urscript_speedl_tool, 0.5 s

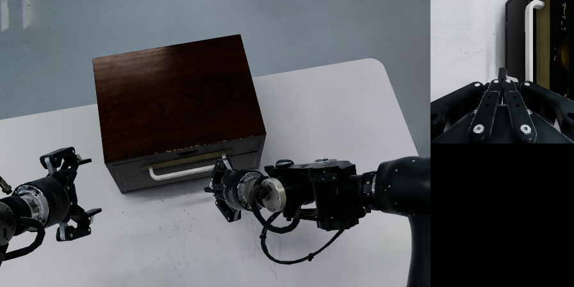R -9 1004 329, -49 82 29, -18 -42 89, 0. L -218 848 285, 35 80 49, -17 -46 87, 87. Camera 1155, 0 92 40, 100 0 0

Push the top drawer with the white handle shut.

speedl(in_tool([-0.057, -0.017, -0.190, 0.01, 0.00, 0.01]), a=5) # right
rq_move(17) # right
speedl(in_tool([0.000, 0.000, 0.000, 0.00, 0.00, 0.00]), a=5) # left
rq_move(0) # left
